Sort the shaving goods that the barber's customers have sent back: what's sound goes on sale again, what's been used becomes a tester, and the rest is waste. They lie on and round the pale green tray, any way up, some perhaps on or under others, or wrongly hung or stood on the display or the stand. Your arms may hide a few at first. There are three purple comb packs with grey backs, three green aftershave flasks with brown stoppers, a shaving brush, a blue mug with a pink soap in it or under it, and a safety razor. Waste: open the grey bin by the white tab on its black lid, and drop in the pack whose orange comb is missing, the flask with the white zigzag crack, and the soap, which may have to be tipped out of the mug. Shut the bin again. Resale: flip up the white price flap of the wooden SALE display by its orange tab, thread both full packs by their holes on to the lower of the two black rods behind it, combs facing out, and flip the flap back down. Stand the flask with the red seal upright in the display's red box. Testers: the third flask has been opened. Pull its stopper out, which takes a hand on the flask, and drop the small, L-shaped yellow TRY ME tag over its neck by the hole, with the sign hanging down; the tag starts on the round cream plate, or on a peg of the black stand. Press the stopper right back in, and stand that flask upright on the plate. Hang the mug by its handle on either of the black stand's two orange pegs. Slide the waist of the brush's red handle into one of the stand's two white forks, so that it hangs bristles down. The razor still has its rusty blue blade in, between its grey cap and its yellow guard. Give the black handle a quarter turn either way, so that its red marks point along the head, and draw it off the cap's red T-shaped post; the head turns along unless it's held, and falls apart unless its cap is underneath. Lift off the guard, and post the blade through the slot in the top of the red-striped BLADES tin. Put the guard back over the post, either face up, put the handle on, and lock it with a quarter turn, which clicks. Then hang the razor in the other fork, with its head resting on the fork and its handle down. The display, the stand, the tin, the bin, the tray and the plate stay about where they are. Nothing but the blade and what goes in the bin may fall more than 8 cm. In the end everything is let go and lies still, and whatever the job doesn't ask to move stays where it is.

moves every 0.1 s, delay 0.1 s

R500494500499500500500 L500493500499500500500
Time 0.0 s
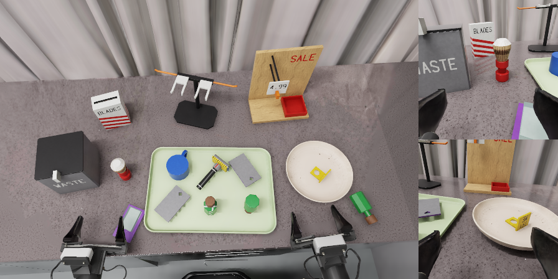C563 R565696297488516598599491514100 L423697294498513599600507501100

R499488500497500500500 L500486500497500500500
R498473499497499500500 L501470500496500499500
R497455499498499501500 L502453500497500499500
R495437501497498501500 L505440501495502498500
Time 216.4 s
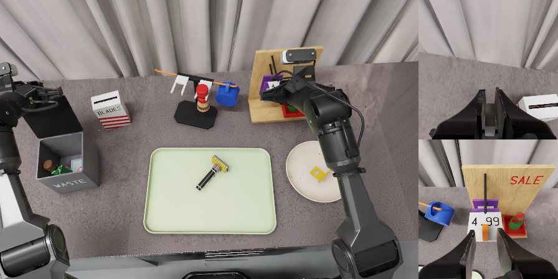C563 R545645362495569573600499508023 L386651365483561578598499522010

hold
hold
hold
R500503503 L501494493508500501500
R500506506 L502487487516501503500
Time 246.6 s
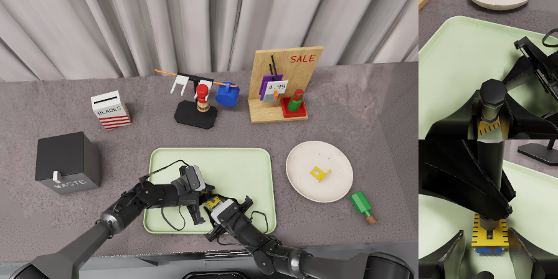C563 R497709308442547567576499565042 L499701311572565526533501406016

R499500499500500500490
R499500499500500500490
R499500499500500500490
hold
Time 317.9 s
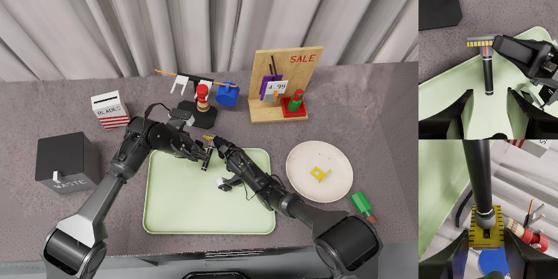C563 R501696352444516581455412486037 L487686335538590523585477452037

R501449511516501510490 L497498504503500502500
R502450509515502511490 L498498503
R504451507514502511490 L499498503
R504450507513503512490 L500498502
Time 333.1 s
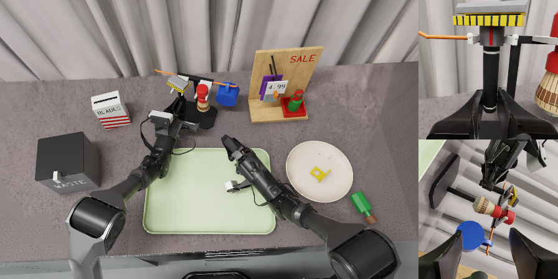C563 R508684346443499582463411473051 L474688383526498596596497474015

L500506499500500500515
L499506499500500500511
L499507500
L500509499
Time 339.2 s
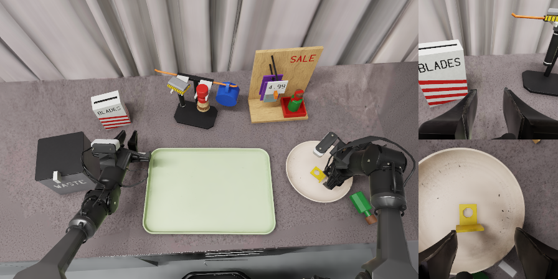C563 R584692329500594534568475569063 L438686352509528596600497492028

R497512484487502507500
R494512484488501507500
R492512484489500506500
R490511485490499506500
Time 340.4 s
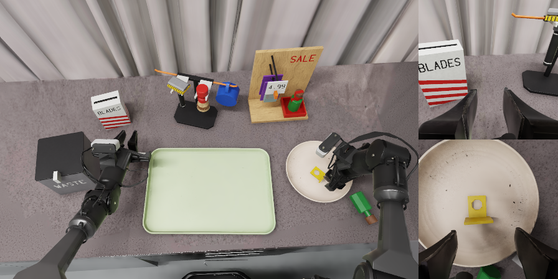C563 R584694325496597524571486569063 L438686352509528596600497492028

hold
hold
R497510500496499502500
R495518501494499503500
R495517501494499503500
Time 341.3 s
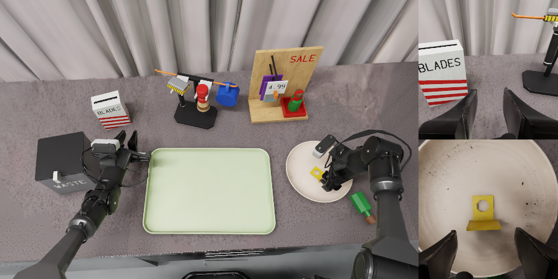C563 R583702325492599515571495570063 L438686352509528596600497492028

R498507502
R498505502
R497506502499499500500
R497507501
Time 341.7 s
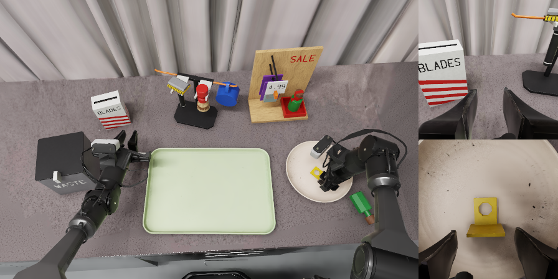C563 R582704325491599512571499570063 L438686352509528596600497492028

R497508501499500501500
R498506501
R499503501
hold
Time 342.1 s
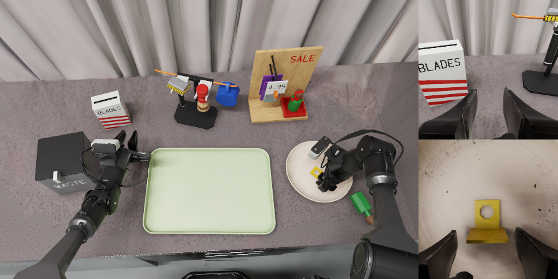C563 R582707325490599510571500570063 L438686352509528596600497492028

hold
hold
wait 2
R499499500500499499467
R499499500500499499467
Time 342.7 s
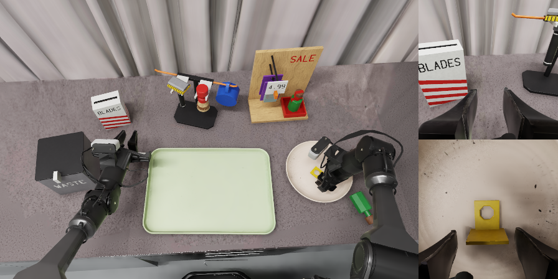C563 R581707325490599510571500570057 L438686352509528596600497492028

R500499500500500500481
R500499500500500500490
R500499500500500499490
R500499500500500500490
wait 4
R501488501503501499490
R502477502507503499490
R494468504512504498490
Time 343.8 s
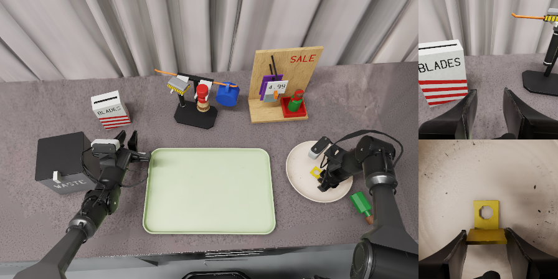C563 R581706325490599512571499570041 L438686352509528596600497492028

R486464505516505498490
R473470504517504500490
R463479503517502502490
R460485504516502503490
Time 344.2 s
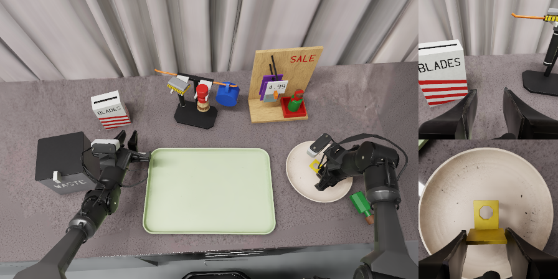C563 R574695325492596528573487567041 L438686352509528596600497492028

R459488505516501503490
R458490507516501504490
R458491507517501504490
R472493508513502503490
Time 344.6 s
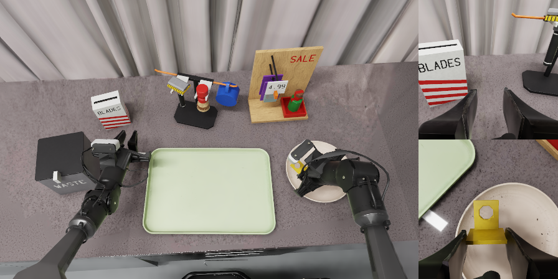C563 R561693324488591539573482566041 L438686352509528596600497492028

R472494509514501503490
R469494509515500504490
R461494509517499505490
R470493510515499504490
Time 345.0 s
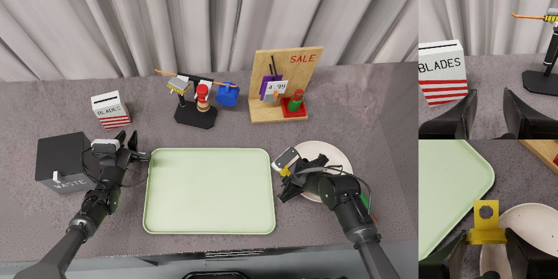C563 R550693322484586548573478565041 L438686352509528596600497492028

R471492511514499505490
R469491510515498506490
R464491509516497507490
R462490509517496507490
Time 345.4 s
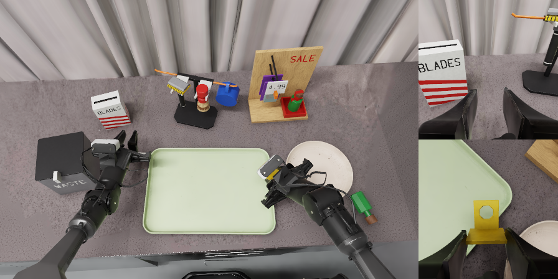C563 R539694321478581555573476564041 L438686352509528596600497492028

R460489509516494508490
R458487508516492509490
R456487506516491510490
R455488505515490510490
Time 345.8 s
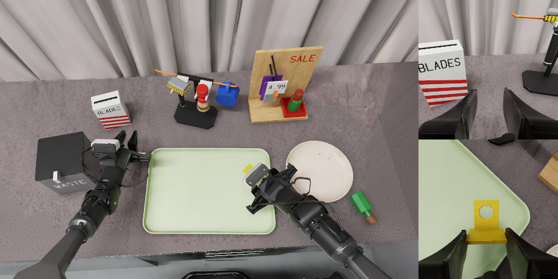C563 R528695320470573561571474566041 L438686352509528596600497492028

R454489504513489511490
R454490503511487511490
R453491501510486511490
R453491499510486510490
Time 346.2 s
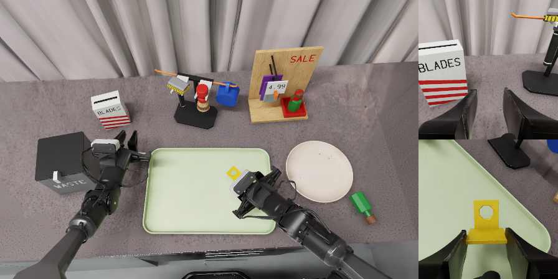C563 R516695319459566563567475570041 L438686352509528596600497492028

R449493498509483511490
R446494498508480513490
R454493499507481512490
R455493498503478513490
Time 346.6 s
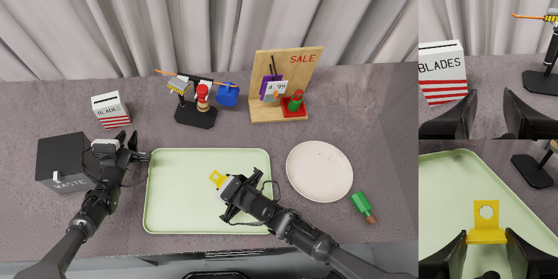C563 R504697318446559560559476577041 L438686352509528596600497492028

R453494495500474512490
R452496494497472512490
R454495495495472511490
R458493497494474511490
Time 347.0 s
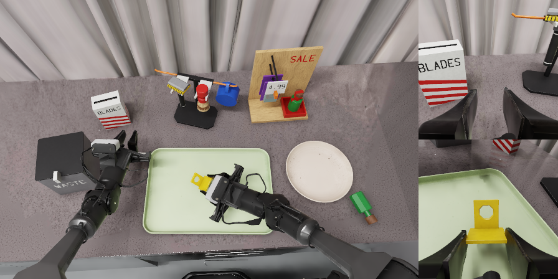C563 R491699317428553544541481589041 L438686352509528596600497492028

R461492499494475511490
R462494499494476511490
R462494499495477511490
R465495498495479511490
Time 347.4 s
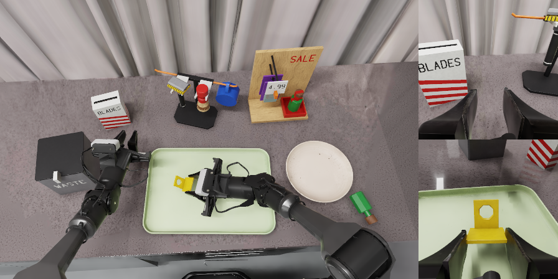C563 R478701318416550520518490598041 L438686352509528596600497492028

R468495497495482511490
R473493497496485510490
R477491498497488510490
R482490497499491509490
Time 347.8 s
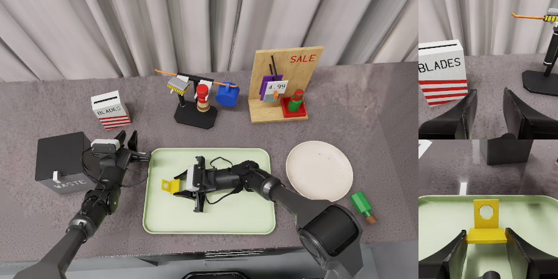C563 R469706318412547502501497600041 L438686352509528596600497492028

R487490496499493509490
R491490496500495508490
R493488496499497508490
R494488496499498507490
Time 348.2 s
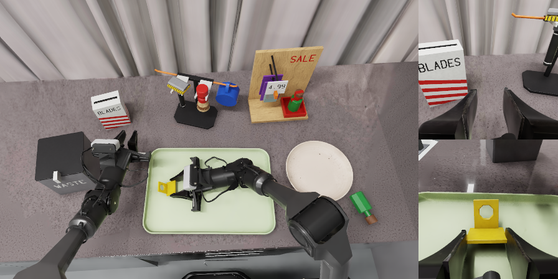C563 R466710318411545496495498600041 L438686352509528596600497492028

R496490496499499507490
R497489497499499506490
R497489497499499506490
R497490496499499505490
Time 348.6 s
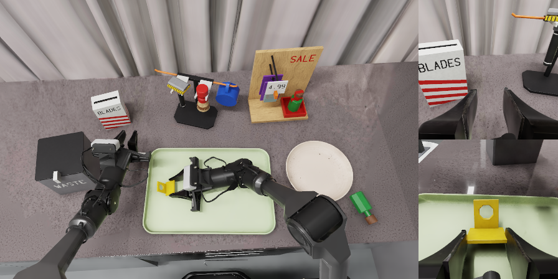C563 R466710318410543497495498600041 L438686352509528596600497492028

R497492496499499505490
R498494496499499505490
R498497496498499504490
R499496496498499504490
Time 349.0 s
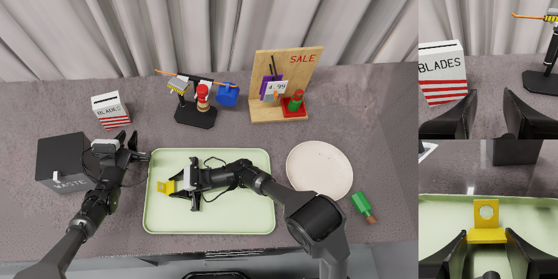C563 R465710318410542497495497600041 L438686352509528596600497492028

R499496496498499504490
R499496496498499503490
R499496496498499503490
R499496496498499503517
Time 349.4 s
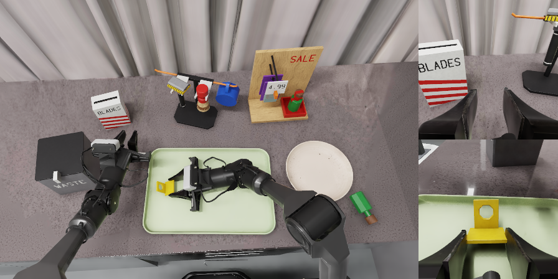C563 R465710318409542497495497600041 L438686352509528596600497492028

R499496496498499503517
R499495496498499503512
R499491497500499503500
R499491497500499503500
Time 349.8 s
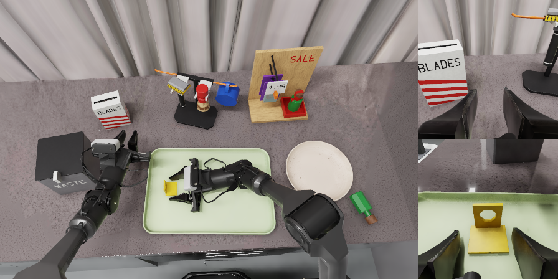C563 R465711318409542496495499600057 L438686352509528596600497492028

R499492498
R499492499
R498493500
R499493500
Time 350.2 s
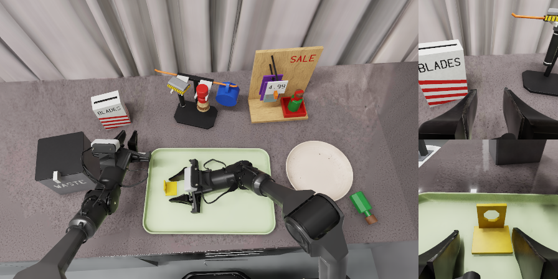C563 R465711317409541495494500600057 L438686352509528596600497492028

R499494501
R499495501
R499496501
R499496501
